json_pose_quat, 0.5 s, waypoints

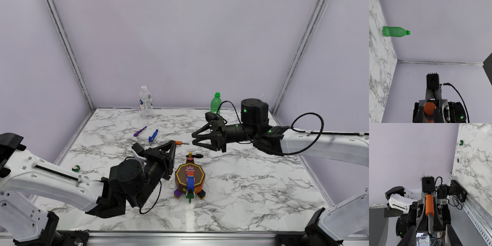R 225 -40 265, -4 99 -15, 3 -15 -99, 28. L 205 36 253, 90 -44 6, -2 10 100, 11. Camera -174 1 659, 77 -1 -64, 0 -100 1
{"right": {"position": [0.225, -0.040, 0.265], "rotation": [0.652, -0.758, -0.024, 0.006], "gripper": 0.028}, "left": {"position": [0.205, 0.036, 0.253], "rotation": [0.633, 0.567, 0.384, 0.361], "gripper": 0.011}}

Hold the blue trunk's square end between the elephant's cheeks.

{"right": {"position": [0.219, -0.031, 0.270], "rotation": [0.662, -0.748, -0.041, 0.014]}, "left": {"position": [0.206, 0.040, 0.260], "rotation": [0.645, 0.553, 0.388, 0.357], "gripper": 0.000}}
